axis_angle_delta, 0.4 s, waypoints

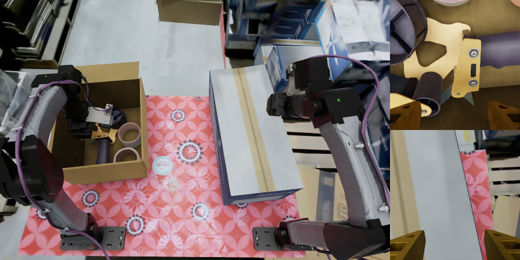R 350 -267 267, 51 -2 -86, -7 -100 -2, 47. L 349 349 109, -2 -1 -100, -100 -2 2, 53. Camera -7 2 850, 43 -2 -90, 0 -100 2

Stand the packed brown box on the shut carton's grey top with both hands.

right position: -3.3 13.9 0.5; rotation: 0.27 -0.96 0.03 8.5; gripper: 4.6
left position: -0.4 -0.4 6.6; rotation: -0.31 -0.33 0.89 29.7; gripper: 5.4
